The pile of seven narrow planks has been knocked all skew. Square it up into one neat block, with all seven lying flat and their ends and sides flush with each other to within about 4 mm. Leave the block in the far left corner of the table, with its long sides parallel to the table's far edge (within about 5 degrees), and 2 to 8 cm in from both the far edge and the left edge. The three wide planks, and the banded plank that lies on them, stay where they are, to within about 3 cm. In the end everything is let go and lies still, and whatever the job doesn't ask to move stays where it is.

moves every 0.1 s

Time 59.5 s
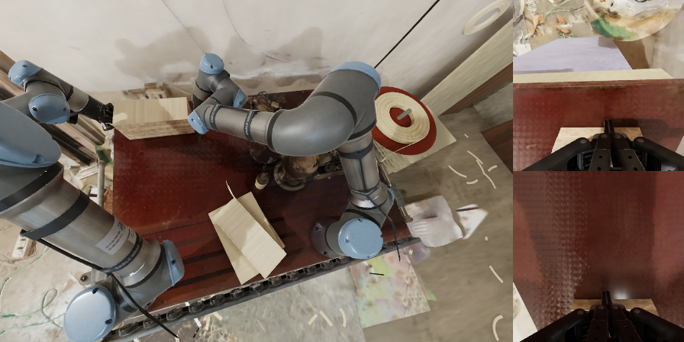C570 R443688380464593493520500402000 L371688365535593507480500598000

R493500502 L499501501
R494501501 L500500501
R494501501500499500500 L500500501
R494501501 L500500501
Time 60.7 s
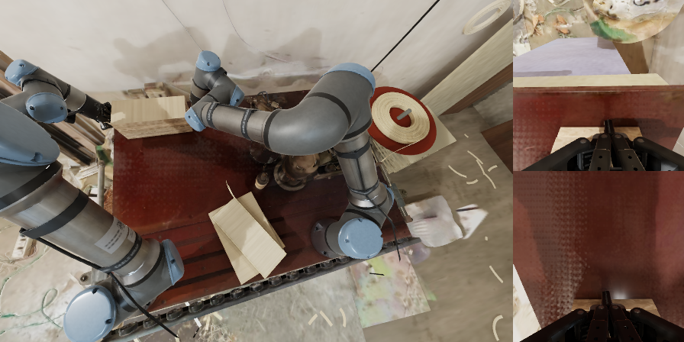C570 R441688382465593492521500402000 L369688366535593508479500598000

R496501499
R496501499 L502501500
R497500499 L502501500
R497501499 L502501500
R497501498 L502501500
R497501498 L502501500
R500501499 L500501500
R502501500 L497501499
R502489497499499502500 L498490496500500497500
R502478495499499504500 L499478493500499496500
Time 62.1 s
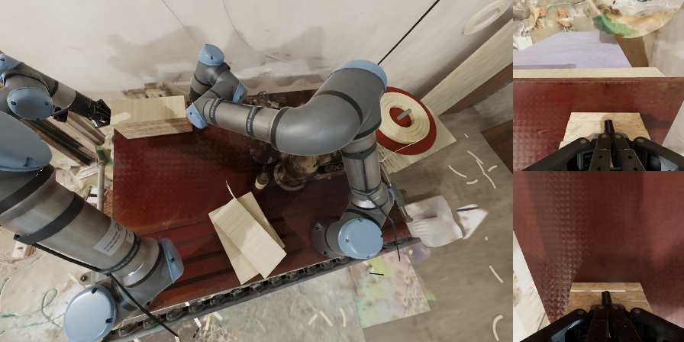C570 R441680380460591491522500403000 L369680364540591509478500598000

R496484497 L505483496
R497490498 L504489498
R498491497500501501500 L504492501500501499500
R499490495500503501500 L503492504500503499500
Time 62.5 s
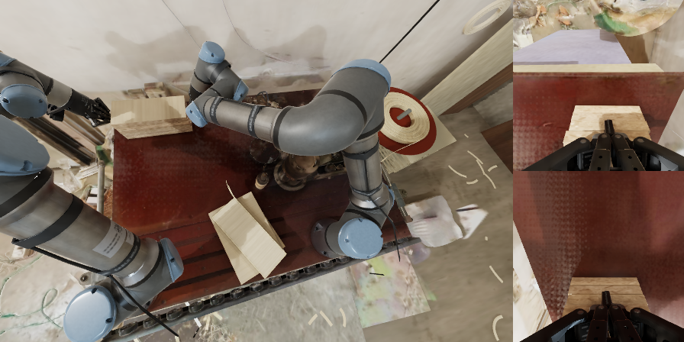C570 R441677380460591490522500402000 L369677363541591509478500597000

R499491496 L503493504500503499500
R498493496 L503495504
R498495497 L503498503
R498496498 L503499502
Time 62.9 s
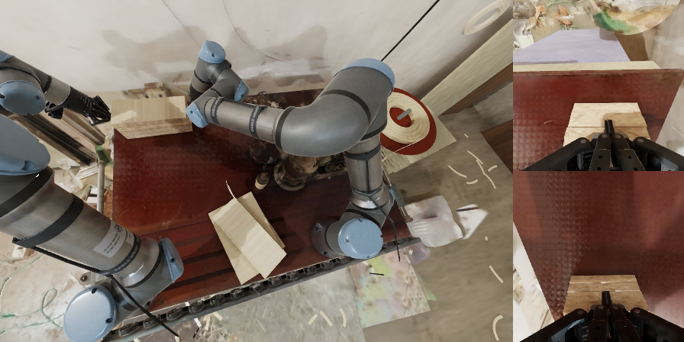C570 R441676379459591491520500402000 L369676364541591508480500598000

R500497499 L500499501
R502497499 L498500500
R503497500 L498500500
R502493499 L498495501
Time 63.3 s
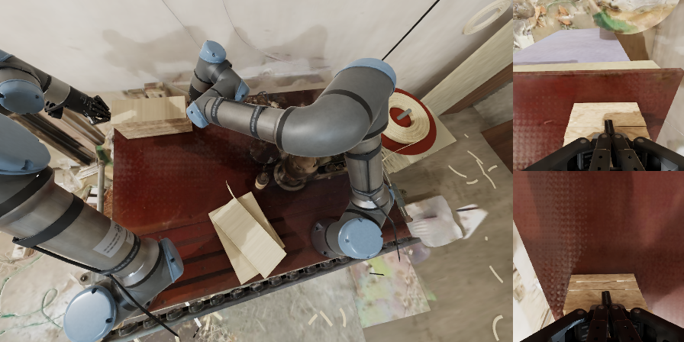C570 R441675379459591492520500402000 L369676364542591508480500598000

R501490498500501500500 L498490502500502500500
R499490498 L500490502
R498492498 L501491502
R497494498 L503493501
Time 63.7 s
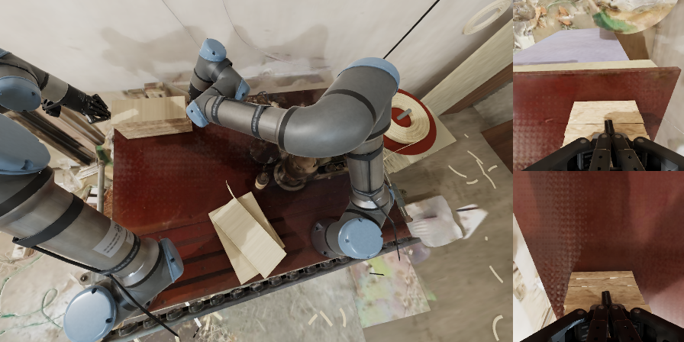C570 R441674378459591492519500402000 L369674364542590508481500598000

R496496498 L504495501
R496495499 L503495501
R497495499 L502495501
R497494501500498500500 L503494499500498500500
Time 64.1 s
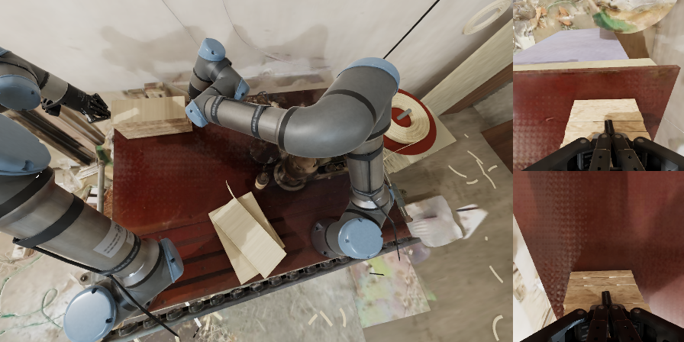C570 R441673378459591492519500402000 L369673364542591507482501598000

R497492503500496500500 L504493496500496500500
R497493503500496501500 L504494496501497500500
R497494503500497501500 L504495496
R497497501 L503497498
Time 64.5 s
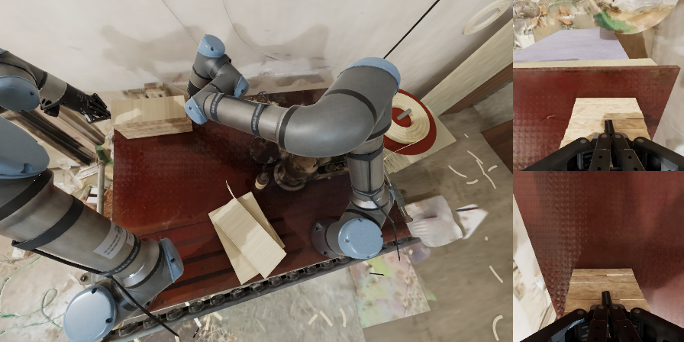C570 R441672379459591491521500402000 L369672363541591509479500598000

R497499500 L503497499
R497499500 L503498500
R497499499 L503498500
R497499499 L503498500
R497499499 L503498500
R497499500 L502498502
R497499502 L502498504
R497499502 L502498504
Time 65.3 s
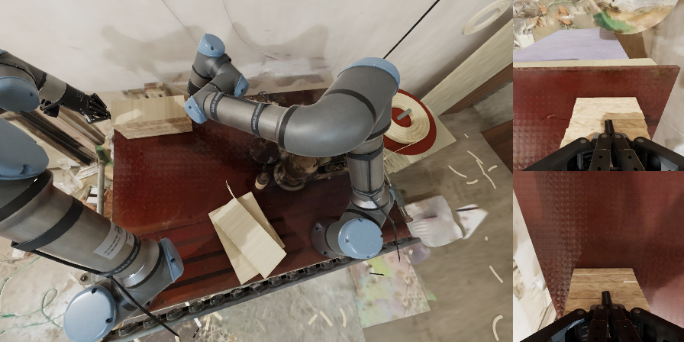C570 R441671379459591491521500402000 L369672363541591509479500598000

R497499501 L502498504
R497499501 L503499503
R497500500 L503499502
R497500500 L503500502
R498501499 L503501501
R500501500 L501501500
R503501500 L498501500
R506494501 L495493499
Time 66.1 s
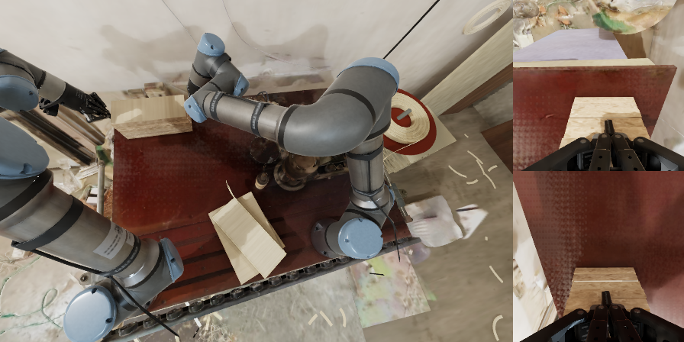C570 R441671380459591491522500402000 L369672364541591509479500598000

R509486502 L492485498
R512470502500500501540 L488470497500500499540
R514457502500500502540 L486456496500500498540
R514447502499500503540 L485444495500500498540
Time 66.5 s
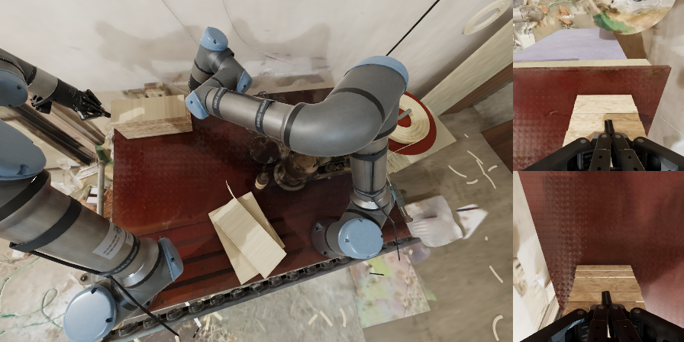C570 R443665380458590491522500402007 L366666363542590509479500598005

R515441501499500503540 L485438494501500497540
R511454501499500503540 L489451495501500498540
R507466501500500502540 L493465497501500498540
R504480501500500501540 L496479498500500499540
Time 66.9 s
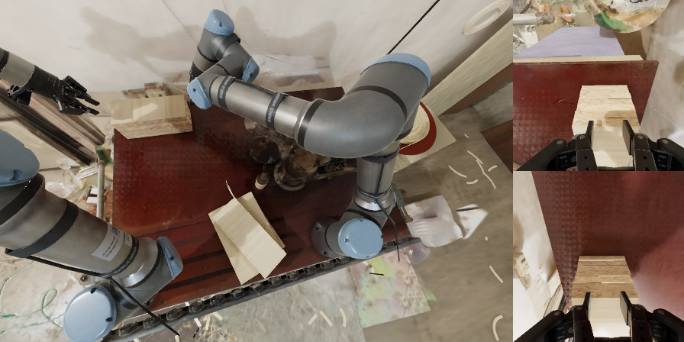C570 R446655380456589490522500402040 L364655362544589509479500598040

R502489501500500501540 L498489499500499499540
R501494501500500500537 L499494500500499500540
R500497501500500500523 L499496500500500500529
R500498501500500500510 L500497500500500500514
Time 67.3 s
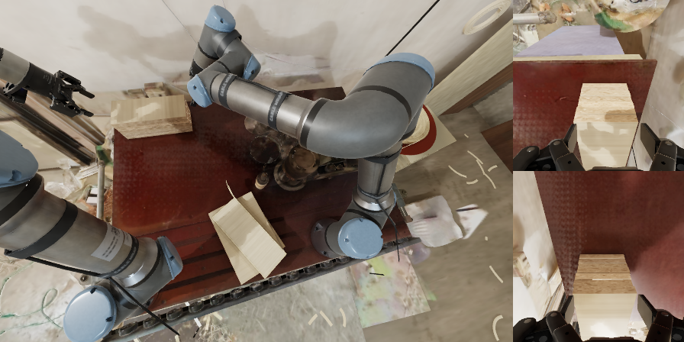C570 R446652380456589490522500402083 L363652362545589509479500598082

R500499500500500500507 L500498500500500500507
hold
hold
hold
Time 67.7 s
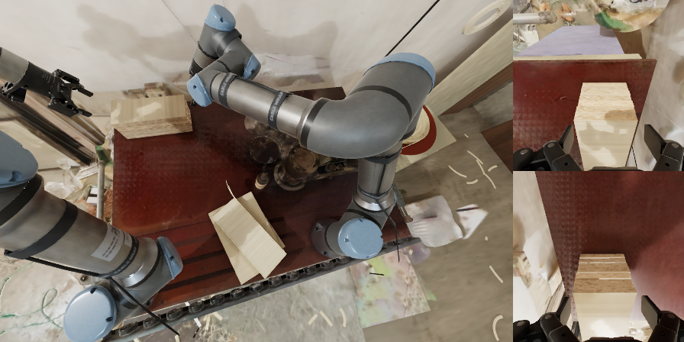C570 R446652381456589490522500402088 L363652362545589509479500598087

hold
hold
hold
hold
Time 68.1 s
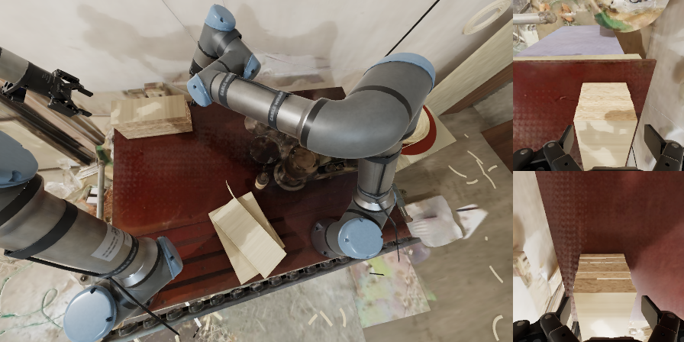C570 R446652381456589490522500402088 L363652362545589509479500598087

hold
hold
hold
hold
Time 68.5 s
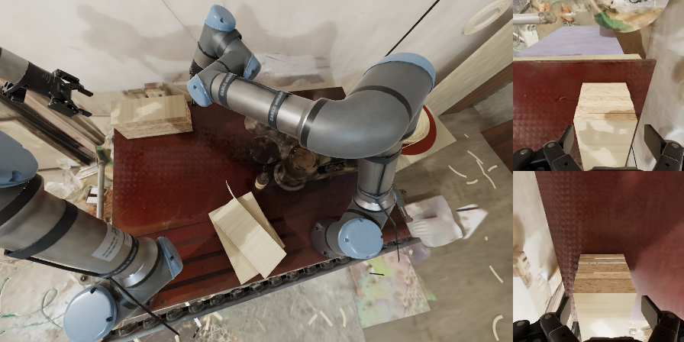C570 R446652381456589490522500402088 L363652362545589510479500598087

hold
hold
hold
hold
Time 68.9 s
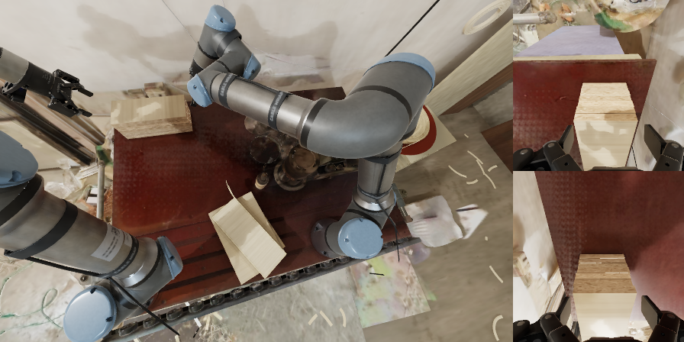C570 R446652380456589490522500402088 L363652362545589509479500598087

done
